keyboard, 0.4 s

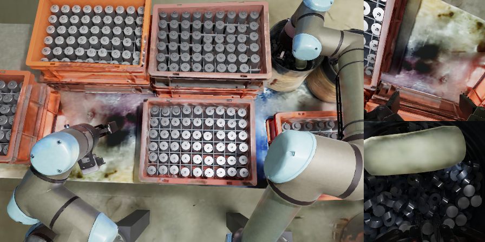R 359 925 479, -6 100 -5, -34 -7 -94, 17. L -281 749 143, -11 94 33, -95 0 -31, 88. Camera 1013, -2 97 22, 100 2 0

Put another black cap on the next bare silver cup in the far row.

R> d3 r26 k1 x17 L> x1
